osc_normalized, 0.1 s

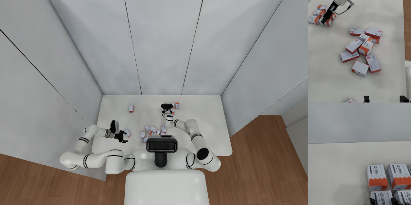R 532 -79 32, 64 -1 -77, -2 -100 -1, 32. L 241 267 159, 12 -53 -84, -98 -21 0, 58. Camera -159 16 1396, 50 2 -87, -1 -100 -2

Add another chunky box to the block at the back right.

[0.005, -0.009, -0.015, 0.000, 0.000, 0.000, 0.30, 0.000, 0.000, 0.000, 0.000, 0.000, 0.000, -1.00]
